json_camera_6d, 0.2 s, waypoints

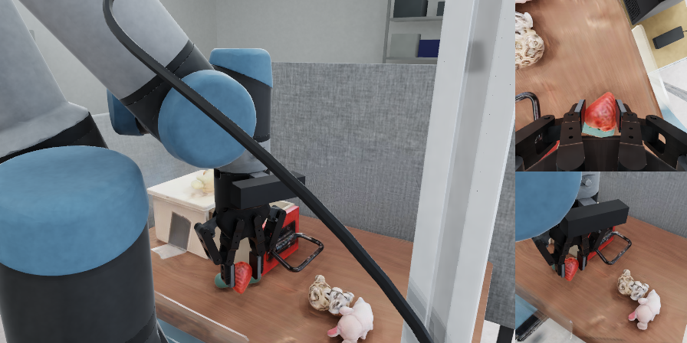R -22 141 564, -1 96 30, -85 15 -50, 33. Camera 354, 0 -96 -30
{"arm": {"position": [-0.022, 0.141, 0.564], "rotation": [0.523, 0.256, -0.813, -0.853, 0.148, -0.501], "gripper": 0.033}}

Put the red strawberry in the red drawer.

{"arm": {"position": [-0.020, 0.119, 0.558], "rotation": [0.523, 0.256, -0.813, -0.852, 0.152, -0.501], "gripper": 0.000}}
